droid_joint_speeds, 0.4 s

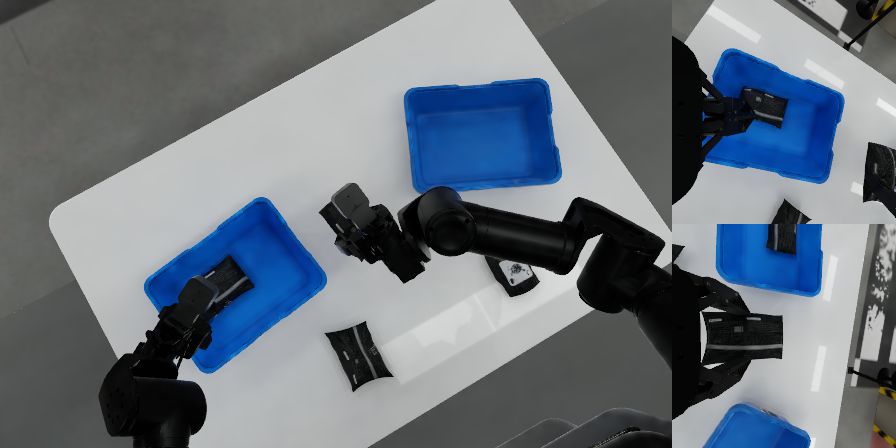R joints -43 -17 55 -83 -101 50 -70, 485 -2 107, 40 7 -91, 20 -98 1, 74. L joints -44 63 -60 -92 17 39 -46, 480 331 114, 20 -28 -94, -90 -44 -6, 0. Camera 365 109 1167, 13 -7 -99, -48 -87 0

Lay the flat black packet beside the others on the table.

[0.35, -0.25, -0.11, -0.65, -0.14, -0.20, -0.37, 0.66, -0.04, -0.06, -0.03, 0.15, -0.07, -0.17, -0.11, 0.33]
